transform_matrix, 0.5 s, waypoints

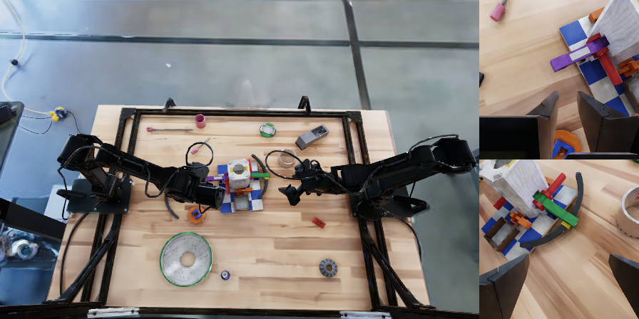R 37 -168 79, 30 63 -72, 69 -66 -29, 79. L 15 127 89, 42 -19 -89, -34 -94 4, 19. Camera -314 6 1024, 42 0 -91, 1 -100 1
right matrix: 0.658 0.693 0.295 0.037 0.410 -0.658 0.632 -0.168 0.632 -0.294 -0.717 0.079; gripper: 0.079
left matrix: 0.842 -0.343 0.416 0.015 -0.288 -0.938 -0.191 0.127 0.455 0.041 -0.889 0.089; gripper: 0.019

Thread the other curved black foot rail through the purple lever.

right matrix: 0.658 0.693 0.295 0.037 0.411 -0.658 0.630 -0.168 0.631 -0.293 -0.718 0.079; gripper: 0.080
left matrix: 0.985 -0.171 0.013 0.038 -0.171 -0.985 0.007 0.273 0.012 -0.009 -1.000 0.060; gripper: 0.028
